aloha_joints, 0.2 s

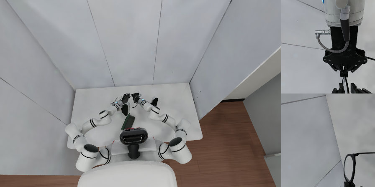R joints 39 106 -118 -100 -164 -55 338, 492 -5 244, 72 43 -54, -67 25 -70, 4. L joints -39 -90 124 109 158 52 -144, 475 37 263, 71 -45 -54, -54 16 -83, 19. Camera -107 -34 1363, 48 -3 -88, -7 -100 -1
[-0.672, -1.573, 2.168, 1.900, 2.765, 0.909, -2.505, 0.33, 0.686, 1.848, -2.060, -1.742, -2.865, -0.963, 5.897, 0.08]

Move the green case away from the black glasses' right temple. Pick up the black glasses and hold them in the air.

[-0.637, -1.555, 2.153, 2.070, 2.784, 1.033, -2.555, 0.28, 0.686, 1.848, -2.060, -1.742, -2.865, -0.963, 5.897, 0.00]
